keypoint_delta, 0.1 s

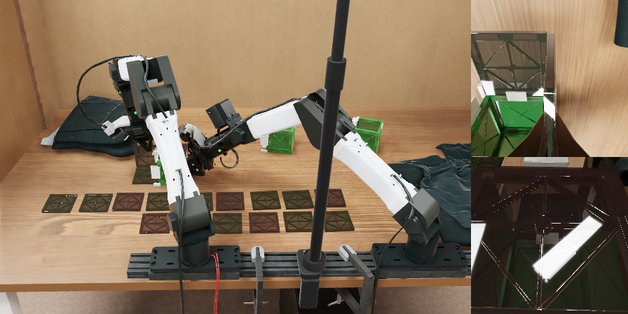R -153 818 1221, -85 53 0, 0 -1 100, 77. L -246 787 1262, 18 98 -1, 1 1 100, 6. Camera 862, 0 54 84, 100 0 0

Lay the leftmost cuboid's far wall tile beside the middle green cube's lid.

R499500498500500508499500489 L480490502500499498500500509
